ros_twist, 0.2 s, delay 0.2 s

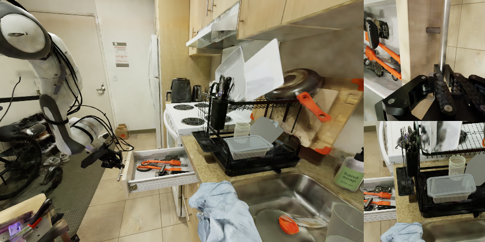R 455 161 -84, 46 -34 -82, -67 48 -57, 12. Camera 203 -505 432, 71 61 -35, 66 -75 1

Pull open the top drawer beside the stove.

twist: {linear: {x: -0.001, y: -0.001, z: 0.003}, angular: {x: 0.00, y: 0.00, z: 0.00}}
gripper: {position: 0.000}
